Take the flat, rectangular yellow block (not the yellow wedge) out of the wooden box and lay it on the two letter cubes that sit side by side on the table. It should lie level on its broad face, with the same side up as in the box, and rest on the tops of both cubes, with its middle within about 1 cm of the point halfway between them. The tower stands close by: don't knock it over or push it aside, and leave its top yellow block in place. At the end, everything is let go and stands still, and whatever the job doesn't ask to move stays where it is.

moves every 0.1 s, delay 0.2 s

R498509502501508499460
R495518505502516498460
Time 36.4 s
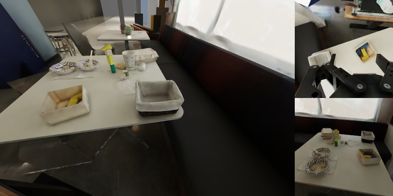C544 R437464299510596475402514516088e364405218

R493527508503523497460
R492532509503527497466
R492533509503529497476
R492532509503529497485
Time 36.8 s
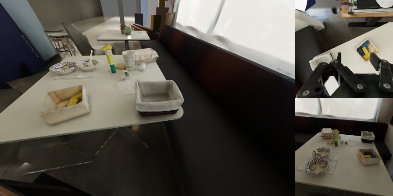C544 R436470301508596475407516533057e364405219

R492531509504529497494
R492531509504529496500
R492531509504530496500
R492531508504530496500
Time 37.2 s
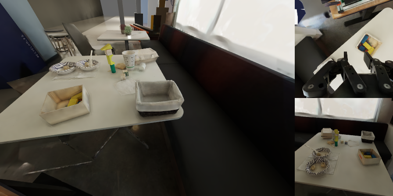C544 R434480304504597476421518558042e363404222

R492531508504530497500
R492531508503530497500
R492531508503529497500
R492531509503529497500
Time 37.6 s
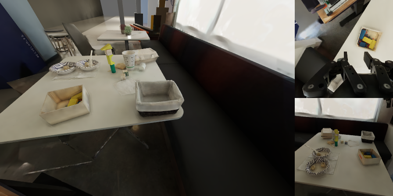C544 R431489306500598478441518579042e363404224

R492531509503529497500
R492531508504530497500
R492531508504530496500
R492531508503530496500
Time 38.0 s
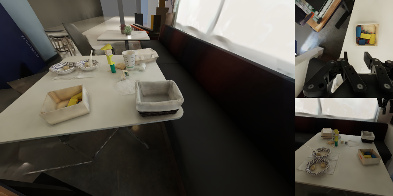C544 R429498309498598481466517593042e363403226

R492531508503530497500
R491531508503530497500
R492531508503530497500
R492531507503529497500
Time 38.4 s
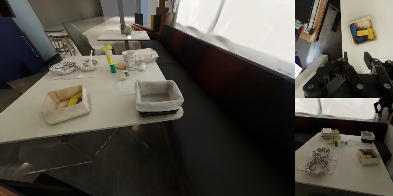C544 R427508312497599485495515599042e363403229

R492531508503529497500
R492531508503530497500
R492531508503530497500
R492531507503530497500
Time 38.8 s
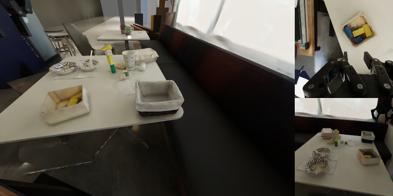C544 R425517314496599489523512597042e364403232

R493531507503530497500
R493531507503530497500
R493531507504529497500
R493531507503529497500
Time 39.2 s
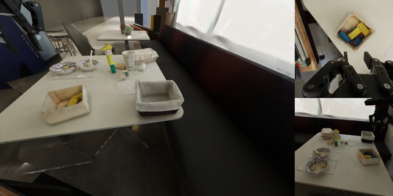C544 R423526317497600493550508586042e365402235

R493532507503530497500
R493532506503530497500
R494532506503530497500
R495533505503530498500
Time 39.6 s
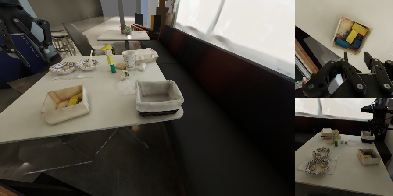C544 R420535319500600497573503569042e367402240

R497532504503528498500
R498529503503526498500
R499524502502522498500
R500520501502517499500
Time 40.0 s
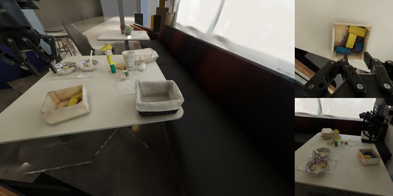C544 R419544320502600499589499546042e370402245

R501516500501512499500
R502514500501509499500
R503512499501507499500
R503512499500506498500
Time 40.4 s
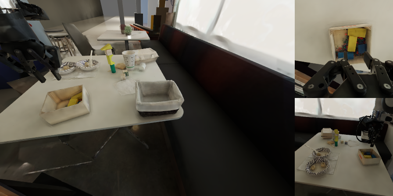C544 R418549321502600501594498534042e373403250

R503511499500506498500
R502511499500505498500
R502508499500504499500
R502505499
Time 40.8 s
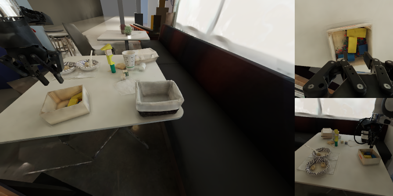C544 R418552321503600501596497529042e375403252

R502503499
R503501499
R503501499
R502501499
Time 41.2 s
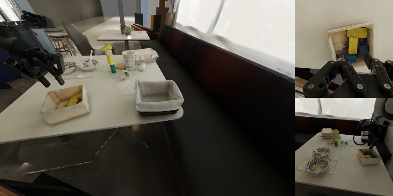C544 R418554321503600501596497527042e376404253

hold
hold
hold
hold
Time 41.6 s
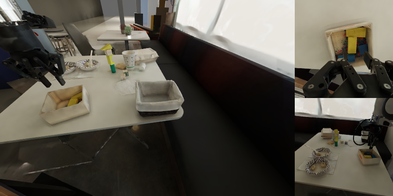C544 R419554321504600501596496526042e376404253

hold
R501508503500500499500
R502517505501500498500
R502529507501499497500
R502539507501499497500
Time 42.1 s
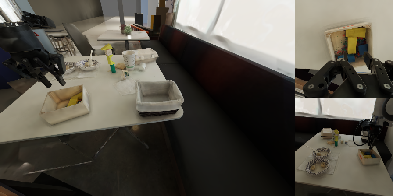C544 R419554321505600501596495527042e377404254

R501543506
R502542505
R504536506
R505529507
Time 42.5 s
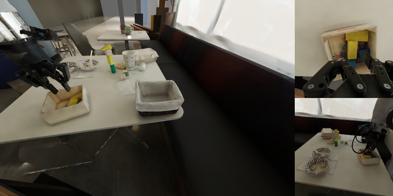C544 R419565321509600503596491528042e386408262

R504523508e507515532
R504518508e499512529
R503515507
R503510506
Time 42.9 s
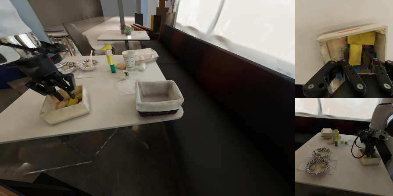C544 R419573322507600503596492526042e392412269

R506509504
R507509503
R507510503e493508519
R506509504e491507519
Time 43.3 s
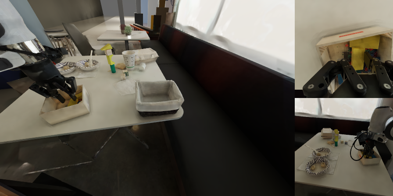C544 R418576322507600503596492526042e391414274

R505507504
R504504503500498498500
R506501502
R507500501
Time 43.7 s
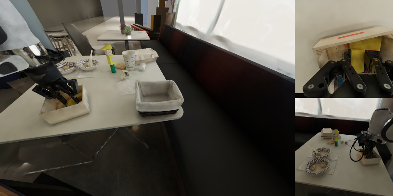C544 R418578323507600503596492525042e391415278

R506499501
R505499501
R504499502
R502499502
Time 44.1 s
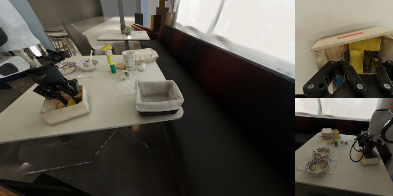C544 R419578323508600503596491526042e390416279

R502500501
hold
hold
hold
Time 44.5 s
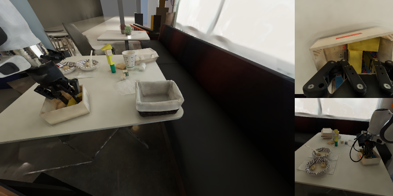C544 R420578323509600503596491527042e389416279

hold
hold
R500500500499500500460
R500500500499500500460
R499500500499500500461
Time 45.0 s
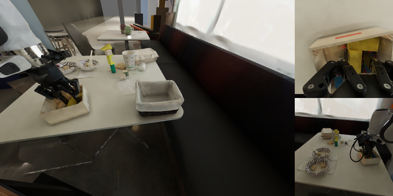C544 R420578323509600503596490527039e389416279

R499500500499500500470
R499500499499500500472
R499500499499500500472
R499500499499500500472
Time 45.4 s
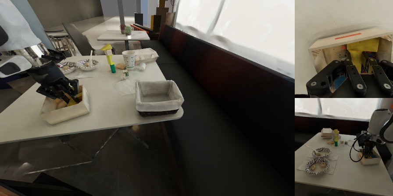C544 R420578323509600503596490527028e389416279

hold
hold
hold
hold
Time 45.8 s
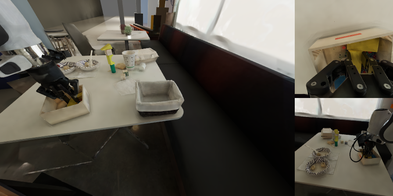C544 R420578323509600502596490528028e389416279

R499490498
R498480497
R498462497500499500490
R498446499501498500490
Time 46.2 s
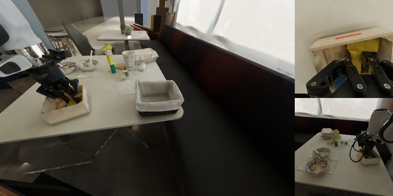C544 R420578323509600501596491528028e388415277

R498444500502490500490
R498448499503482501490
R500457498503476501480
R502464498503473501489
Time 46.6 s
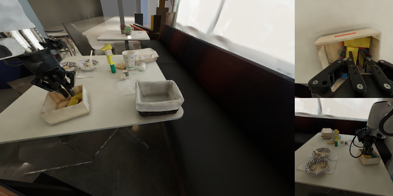C544 R420566325509600501593491534011e384410269

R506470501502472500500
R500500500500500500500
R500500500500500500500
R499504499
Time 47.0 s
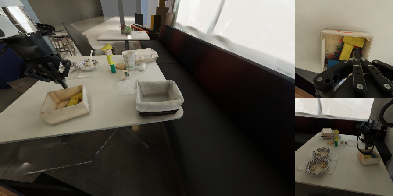C544 R421559326508600504584491554000e382406261

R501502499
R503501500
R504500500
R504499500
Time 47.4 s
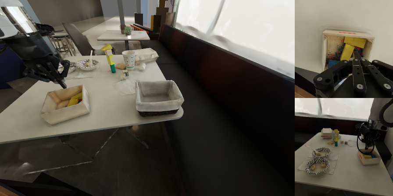C544 R420560326507600504584492554000e381406261

R504499497501508500540
R503498494500514501540
R502498495500512501539
R500497494500513501530
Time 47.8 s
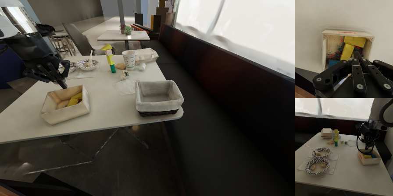C544 R420560326507600503586492550007e382406261

R499496493500516502521
R499496494500513502512
R499495492500515502500
R499494491500517502500
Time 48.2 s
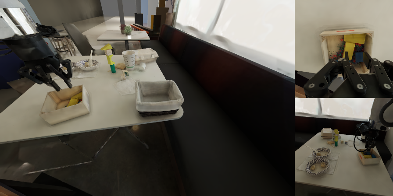C544 R421560324506600502593494536042e382406261

R499493492501514502500
R499493494501509501500
R499493496501505500500
R498493496
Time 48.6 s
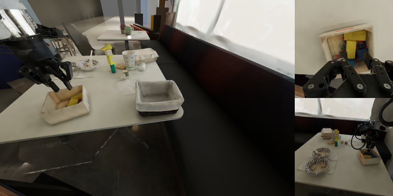C544 R421561322504600500597496524042e382406261

R498493496
R498493496
R498494496
R499495497
